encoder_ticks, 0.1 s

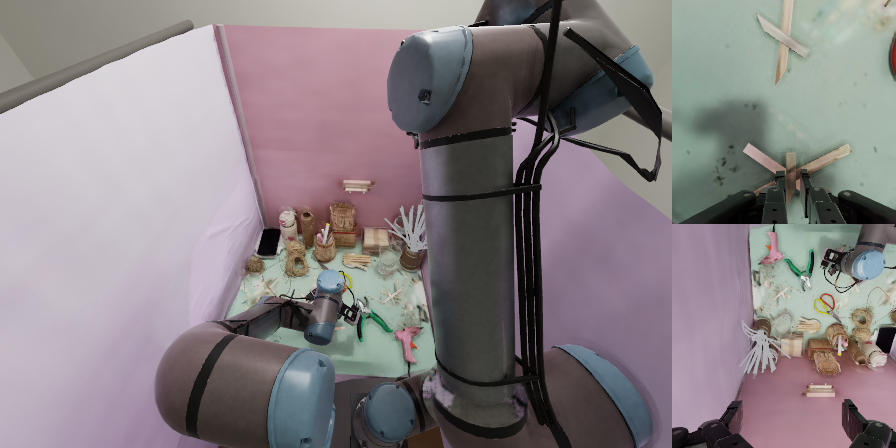R joints -73 -77 -48 -120 81 18, 370 -237 720, 46 -2 -89, 3 100 -1, 88. L joints -100 -87 -146 -37 90 130, 288 -19 28, 1 -1 -100, 65 -76 1, 16. Camera -127 -34 987, 70 0 -71, 2 -100 1
1223,1173,1506,686,2970,2248,88,906,1062,392,1626,3073,3524,16

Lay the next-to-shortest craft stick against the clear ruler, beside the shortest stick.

1223,1173,1506,686,2970,2248,88,905,1053,386,1639,3073,3523,16
